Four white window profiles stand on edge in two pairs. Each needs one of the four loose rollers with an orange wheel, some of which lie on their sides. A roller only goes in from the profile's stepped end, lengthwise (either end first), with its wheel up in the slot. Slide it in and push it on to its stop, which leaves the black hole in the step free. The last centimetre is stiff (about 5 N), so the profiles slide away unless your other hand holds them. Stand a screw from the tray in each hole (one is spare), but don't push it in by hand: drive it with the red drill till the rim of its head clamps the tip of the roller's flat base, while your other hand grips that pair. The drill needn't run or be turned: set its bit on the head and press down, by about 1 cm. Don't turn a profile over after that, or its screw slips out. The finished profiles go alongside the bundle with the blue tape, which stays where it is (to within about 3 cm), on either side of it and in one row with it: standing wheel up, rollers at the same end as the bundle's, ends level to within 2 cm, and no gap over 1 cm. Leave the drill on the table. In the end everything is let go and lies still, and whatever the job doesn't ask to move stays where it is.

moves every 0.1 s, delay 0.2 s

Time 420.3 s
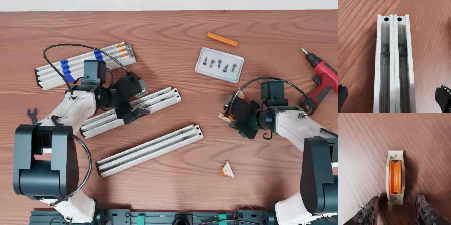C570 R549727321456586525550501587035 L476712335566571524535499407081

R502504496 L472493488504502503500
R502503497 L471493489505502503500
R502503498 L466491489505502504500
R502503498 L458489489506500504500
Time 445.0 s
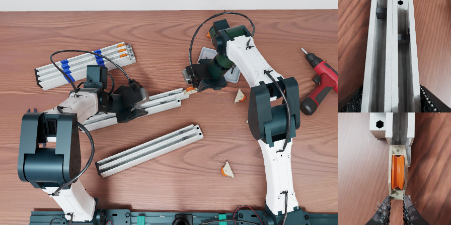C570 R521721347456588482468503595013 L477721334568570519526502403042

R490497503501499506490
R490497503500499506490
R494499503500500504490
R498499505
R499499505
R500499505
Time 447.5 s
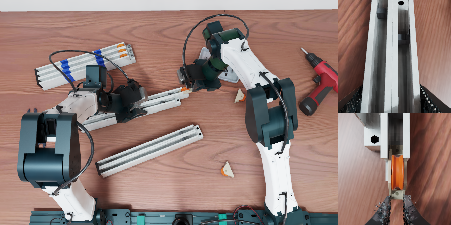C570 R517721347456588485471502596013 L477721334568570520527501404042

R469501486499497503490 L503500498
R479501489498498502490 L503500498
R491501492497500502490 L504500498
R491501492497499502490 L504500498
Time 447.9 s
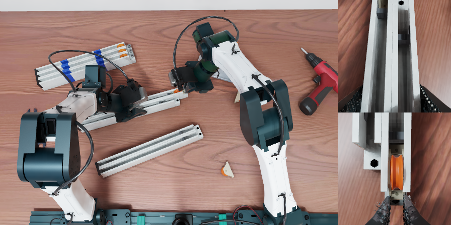C570 R511721346456589485469500595013 L476721334568570520527501404042

R491501492497499502490 L503500498
R491501493497499502490 L503500498
R491501492497499502490 L504500498
R491501493497499502490 L504500498
R491501493497499502490 L503500498
R491501493497499502490 L503500498
R491501493498499502490 L504500498
R491501493498499502490 L504500498
R491501493497499502490 L504500498
R491501493497499502490 L503500498
R492500495498499502490 L503500498
R492500498499500502490 L504500498
R489500496 L504500498
R486500494498500502490 L504500498
R485500494498500503490 L504500498
R486500495498499503490 L503500498
R487500495498499503490 L503500498
R487500495498499503490 L504500498
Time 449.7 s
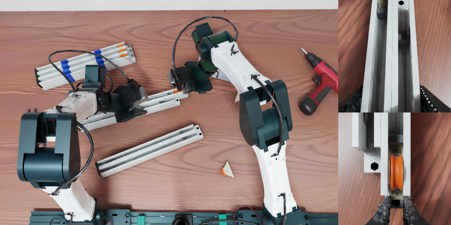C570 R510721346456589485470501595013 L476721334568570520527501404042

R487500495498499503490 L504500498
R487500495498499503490 L504500498
R487500495498499503490 L503500498
R487500495498499503490 L503500498
R487500495498499503490 L503500498
R487500495499499503490 L503500498
R487500495499499503490 L503500498
R487500495498499503490 L503500498
R487500495498499503490 L503500498
R487500495499499503490 L503500498
R484500494499499503490 L503500498499501500514
R482500493498499503490 L503500498499501500506
R479500492498499503490 L503500498499501500505
R485500494 L500496500498498499500
R492500498 L498495501498496499500
R493500499 L498496501498496500500
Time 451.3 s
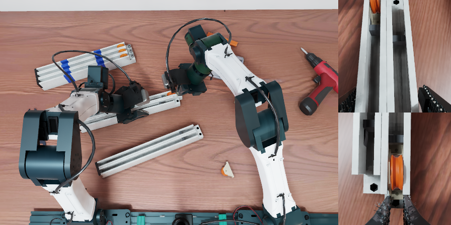C570 R505721344455588484469502595013 L478722333569570518523503403049

R492500499 L498496501498496500500
R492500499 L498496501498496500500
R494500500 L498496501498496500500
R497500501 L498496501498496500500
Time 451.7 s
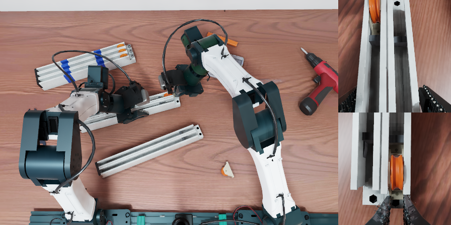C570 R503721343454587483470502595013 L478722333569570518522503403049

R499500502 L498496501498496500500
R500500502 L498496501498496500500
R500500503 L498496501499497500500
R500500503 L498496501
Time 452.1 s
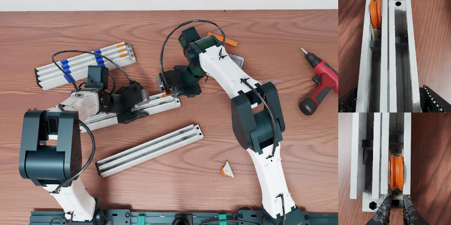C570 R501721342454587483470503595013 L478722333569570518523502403049

R500500503 L498496501
R501500502 L498496501
R501500502 L498496501
R501500502 L498497501
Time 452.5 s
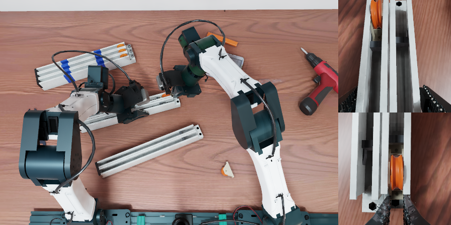C570 R501721342454587483470503595013 L478722333569570518524501403049

R501500502 L498497501
R501500502 L498498500
R501500502 L498498500
R501500502 L499498500
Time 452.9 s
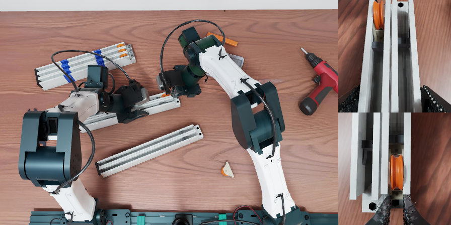C570 R501721342454587483470503595013 L478721334569570519525501403049

R501500502
R501500502
R501500502 L499499500
R501500502 L499499500
R501500502
R501500502
R502500502
R502500501
R502500501
R502500501
R502500501
R502500501501499499514
R502500501501499499507
R502500501501500499505
R503499501
R503498502
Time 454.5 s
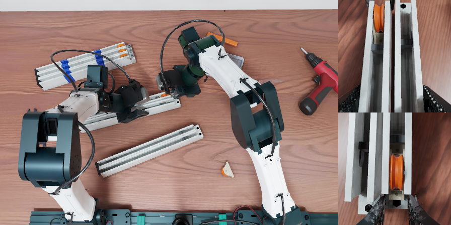C570 R500722343453587483469502595022 L478721334569570519525501403049

R503498502
R503498502
R505477506504500500500
R508456510507501502500
R521453511507505505500
R533456510507509507500
R533460507506509506500
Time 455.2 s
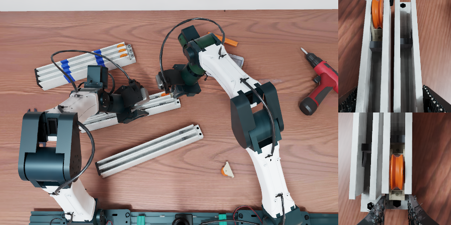C570 R501720342453587482469503595021 L478721334569570519525501403049

R539467506506512507540
R541479500504513507540
R540485495501514506531
R545483498501517508513
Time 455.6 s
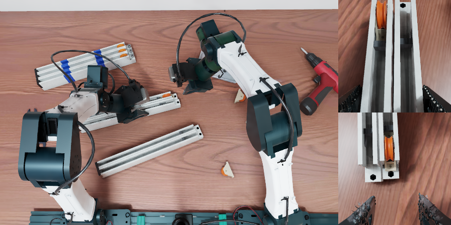C570 R509713344445583490478497597050 L478721334569570519525501403049

R546481499502519509506
R537480498502516507500
R537480498501517508500
R539482498502518509500
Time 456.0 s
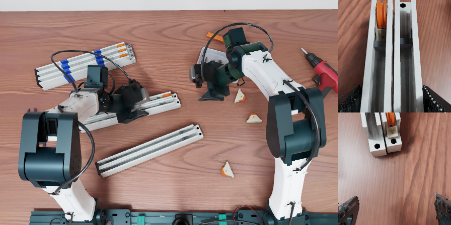C570 R522714344437578499494496600071 L478721334569570519525501403049

R535483497501516507500
R539483497500517507500
R540484497501517508500
R537485496501516507500
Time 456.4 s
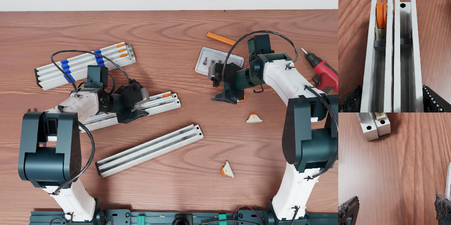C570 R533713344431572510510496599071 L478721334569570519525501403049

R538489496500515507500
R534493496500513506500
R534495496500512506500
R523493496500509503500
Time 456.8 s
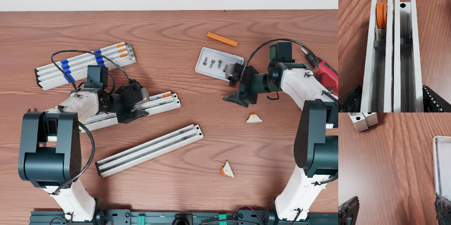C570 R543713344427566520524498597071 L478721334569570519525501403049

R516497496500507502500
R512501496500505501500
R514504496499506500500
R514506496498505500500
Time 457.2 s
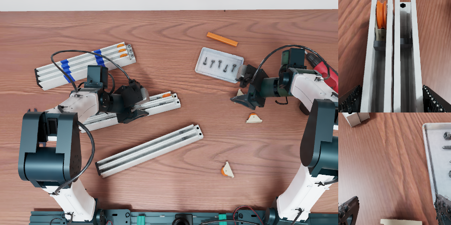C570 R549715344426562525531500595071 L478721334569570519525501403049

R513508495498505500500
R511508495497504500500
R509509494497504499500
R508510495498503499500
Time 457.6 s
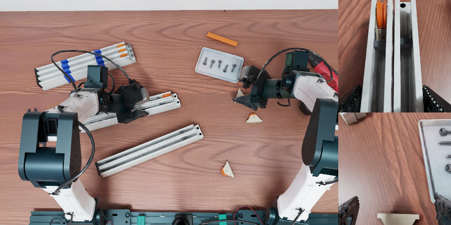C570 R551716344425561527533499594071 L478721334569570519525501403049

R508511495498503499500
R507511495497503499500
R508508495498503498500
R508504495498503498500
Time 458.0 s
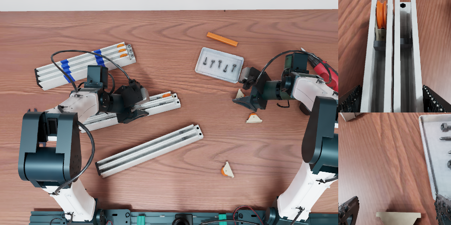C570 R551718344425560527533500594071 L478721334569570519525501403049

R508503495498503498500
R508503495498503498500
R508503495498503498500
R508503495498503498500
R507502497499503498500
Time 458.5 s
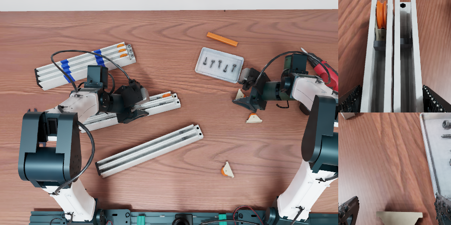C570 R551719343425560526533500594071 L478721334569570519525501403049

R505500499500502498500
R503498500
R503497501
R503497501
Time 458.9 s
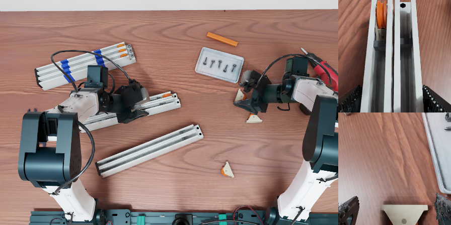C570 R552721342425561526535502594071 L478721334569570519525501403049

R503496502
R503496502
R503496502
R503496502
R503496502
R503496502
R502496502
R501495501
R500495501
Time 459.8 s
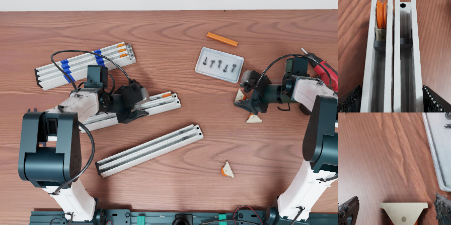C570 R553721342426562526535503593071 L478721334569570519525501403049

R500495501
R502500502 L500500500500500500460
R503504503502501499500 L500500500500500500460
R503506502 L499500500500500500460
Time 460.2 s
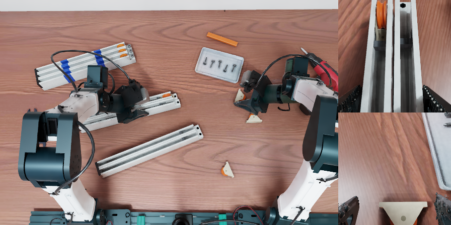C570 R553721342426562527536502593071 L478721334569570519525501403045

R501509499 L499500500500500500460
R500511499 L500500500500500500460
R500513498
R500515498497501501500
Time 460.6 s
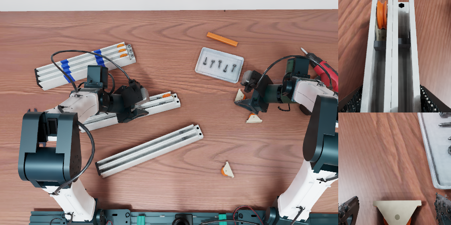C570 R554722343427562529536499593071 L478721334569570519525501403042

R499517497496500501500
R499517496496500501500
R499514497
R499511497
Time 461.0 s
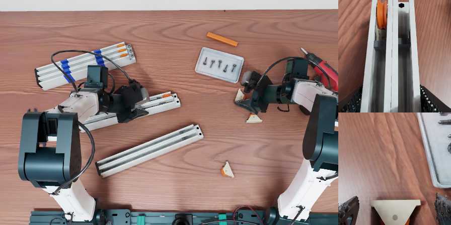C570 R554723344427562530537498593071 L478721334569570519525501403042

R499510497
R499510497
R499510497
R499510497
R499509497
R499507497
